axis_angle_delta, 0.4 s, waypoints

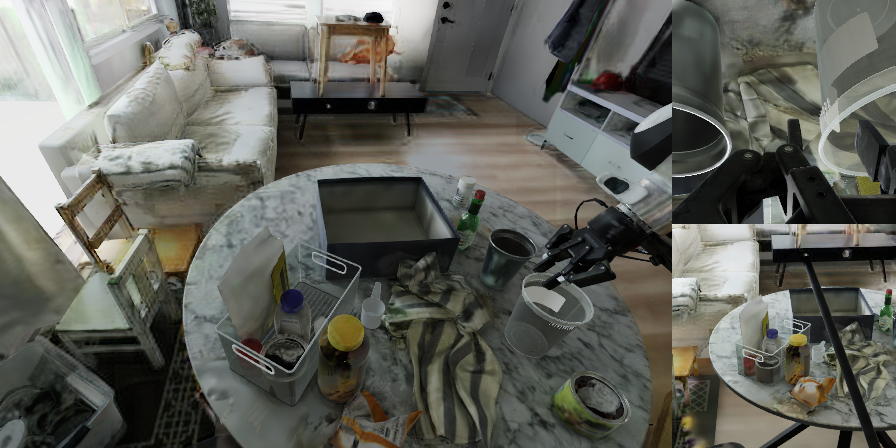R 421 -171 136, 33 42 -85, -70 71 8, 41. Camera 370 431 585, 58 -53 -62, -65 -76 5

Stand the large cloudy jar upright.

position: -0.8 -1.0 6.9; rotation: -0.52 0.41 0.75 0.5; gripper: 8.3
